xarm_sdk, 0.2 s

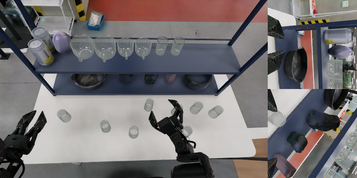R 462 -141 151, 91 22 -36, 39 -79 48, 94. L 401 390 205, 96 -13 -26, -14 -99 0, 28. Camera 148 16 849, 49 -5 -87, -3 -100 3
right.set_servo_cartesian([461.8, -140.6, 150.7, 126.5, -53.0, 73.2])
right.set_gripper_position(842)
left.set_servo_cartesian([400.7, 390.4, 205.4, -179.2, -75.2, -8.6])
left.set_gripper_position(252)

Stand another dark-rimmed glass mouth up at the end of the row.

right.set_servo_cartesian([451.6, -130.6, 130.6, 156.9, -62.5, 40.0])
right.set_gripper_position(846)
left.set_gripper_position(266)
